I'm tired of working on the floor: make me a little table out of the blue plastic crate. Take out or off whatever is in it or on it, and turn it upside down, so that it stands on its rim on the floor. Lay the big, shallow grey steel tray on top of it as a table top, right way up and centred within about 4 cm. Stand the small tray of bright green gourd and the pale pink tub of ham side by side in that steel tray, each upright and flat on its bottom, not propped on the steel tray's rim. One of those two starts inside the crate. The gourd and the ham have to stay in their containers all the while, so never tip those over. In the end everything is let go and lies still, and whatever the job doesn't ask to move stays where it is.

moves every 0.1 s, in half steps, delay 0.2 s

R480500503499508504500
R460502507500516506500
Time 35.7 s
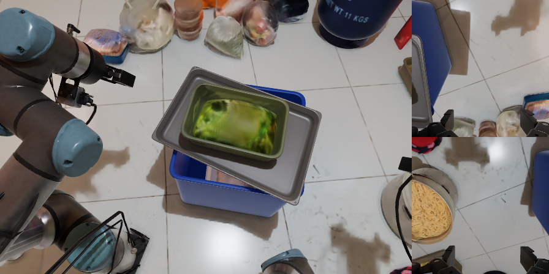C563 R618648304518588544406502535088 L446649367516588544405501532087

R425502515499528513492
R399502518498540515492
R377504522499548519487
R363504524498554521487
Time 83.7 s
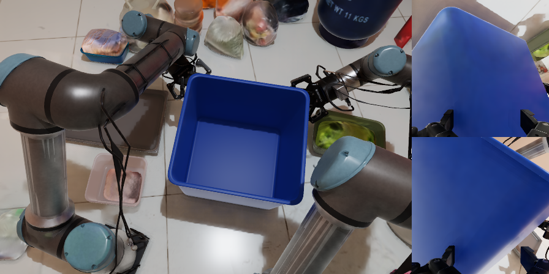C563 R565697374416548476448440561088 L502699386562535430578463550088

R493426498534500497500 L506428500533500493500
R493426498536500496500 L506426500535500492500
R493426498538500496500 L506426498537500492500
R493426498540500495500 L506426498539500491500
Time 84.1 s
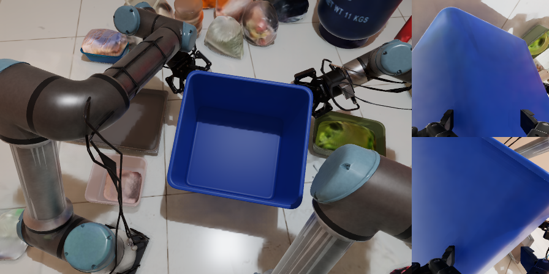C563 R565689373417553483447433552088 L502691386563542435577454545088

R493426498544500494500 L506426498541500491500
R493426498546500493500 L506426498545500490500
R493428496550500492500 L508428498549500488500
R493430496552500492500 L507430496551500490500
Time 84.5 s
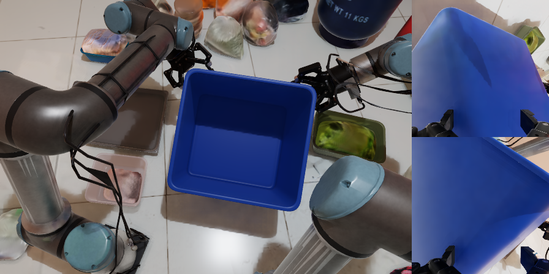C563 R565681373419558492445427540088 L502682386564551443575445536088

R493436496554500491500 L507434496553500489500
R492440494556500491500 L507438494555500489500
R492444494556500491500 L507442494557500488500
R492446492557500490500 L507444494557500488500
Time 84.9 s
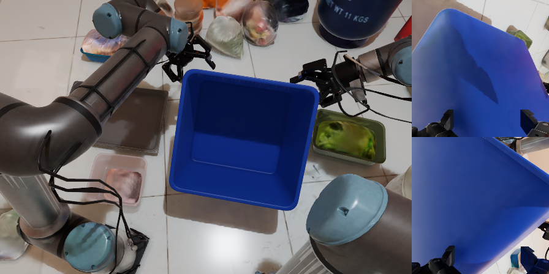C563 R565673373421561505441422523088 L503675386566559455573436523088

R491454484556500491500 L504450484554500487500
R489460476554500493500 L502456477553500487500
R489470476544500494500 L501466475543500490500
R487480468536500496500 L500476469535500492500
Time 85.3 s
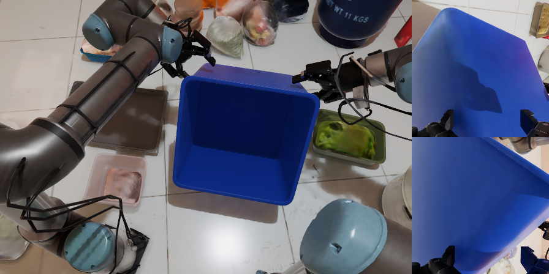C563 R565668371424562519438422505088 L502669385569565469570429507088

R488488464530500496500 L499484461531500491500
R487494460526500497500 L499484451535500490500
R488498456524500497500 L499486446533500491500
R488498464518500499500 L500492456523500494500
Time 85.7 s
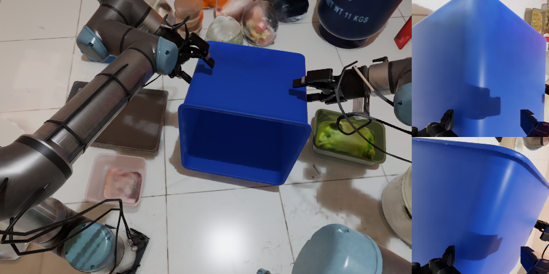C563 R564666367425560528436423494088 L502667382571567477569427499088

R485498463516500500500 L501496458519502495500
R485500463514500498500 L499498459515502496500
R483500455516500498500 L498500457515502496500
R480502443520500498500 L495502454515500496500
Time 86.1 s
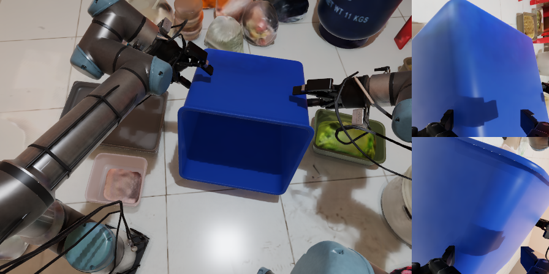C563 R564666364426559532435425490088 L501667376572567484567426491088

R480500450518498499500 L498502463512500497500
R475502439522498498500 L498504463512500497500
R476502444522500498500 L497504461512500497500
R480504450518500499500 L500504456513502496500
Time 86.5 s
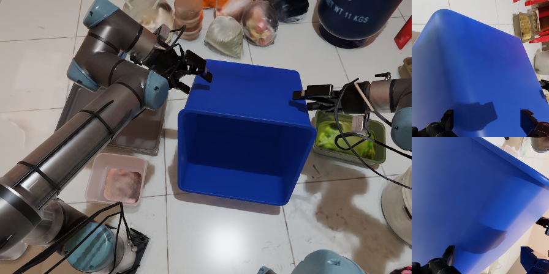C563 R563667359427558535434426486088 L500667372573567488566426487088

R480504452518500499500 L500502454513502496500
R483504453516500500500 L499504452513502496500
R483506453516500500500 L499504451515502494500
R483506453516498500500 L497506451515502494500
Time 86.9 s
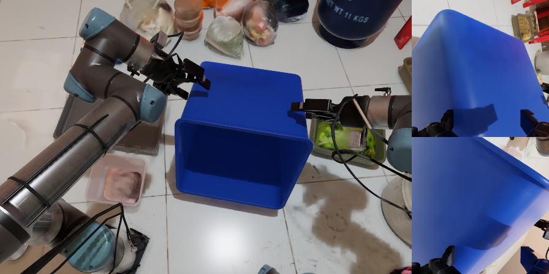C563 R562668353428557539433428480088 L499668367573568492566427483088

R485508454516498500500 L497506451515502494500
R485508454516498500500 L497506451515502494500
R485510454516500500500 L497506451515502496500
R487510454516500498500 L495508452515502496500
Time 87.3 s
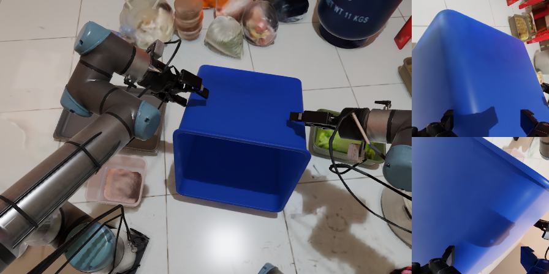C563 R561669348428555542433430476088 L498670362574567496565427479088

R488510456516500498500 L495508454513502496500
R488512456516500498500 L495510454515502496500
R488514456516500498500 L495512454515500496500
R488516456516500500500 L495512454515500496500
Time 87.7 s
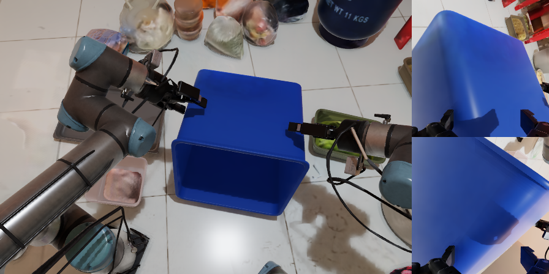C563 R560671342429553546432433471088 L497671356575566500564428474088

R488516458516500500500 L496512455515500496500
R487518460518500499500 L496516457517500495500
R487520462520500498500 L497518459519502495500
R488520464520500497500 L497520461517502495500
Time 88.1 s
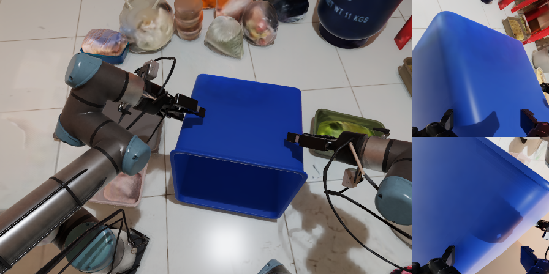C563 R559673337429551549431436467088 L496673351576565504563429469088

R489516470518500497500 L499514467517502495500
R491510476518500497500 L501508473517502495500
R499504482514500498500 L493502483513502496500
R509500487510500499500 L487498489510502497500
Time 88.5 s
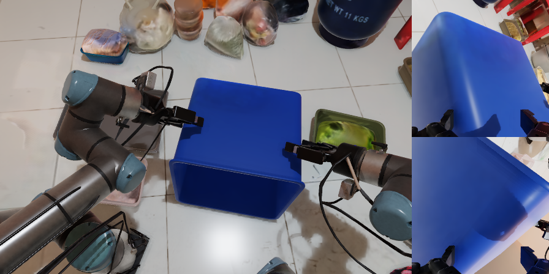C563 R558676333430548553430440462088 L495675347577564509562430464088

R519494486506500500500 L478490496
R529488486 L470486498
R533484485 L465484500
R533480485 L465480500
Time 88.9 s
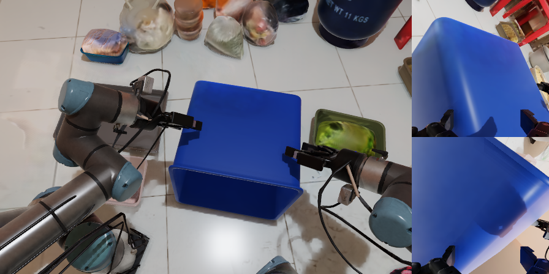C563 R559676331430546555430441460088 L494674345578562511561431460088

R531478485 L467476501
R523482487 L475480501
R541460476 L456454500
R559436465 L437426497
